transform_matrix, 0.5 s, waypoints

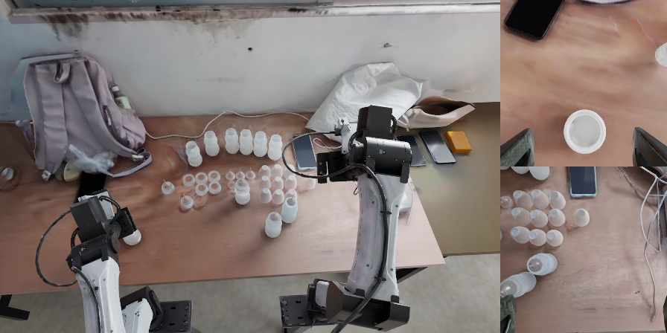R 267 -276 325, 48 -2 -88, 0 -100 2, 98. L 229 327 166, 61 26 -75, 39 -92 0, 65. Camera -116 -43 933, 55 -2 -83, -5 -100 -1
right matrix: 0.878 -0.001 0.479 0.267 0.009 -1.000 -0.020 -0.276 0.479 0.022 -0.877 0.325; gripper: 0.098
left matrix: 0.687 0.390 0.613 0.229 0.288 -0.921 0.263 0.327 0.667 -0.004 -0.745 0.166; gripper: 0.065

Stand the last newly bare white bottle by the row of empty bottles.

right matrix: 0.877 -0.001 0.480 0.267 0.009 -1.000 -0.019 -0.276 0.480 0.021 -0.877 0.325
left matrix: 0.716 0.382 0.585 0.238 0.292 -0.924 0.245 0.331 0.634 -0.005 -0.773 0.111; gripper: 0.066
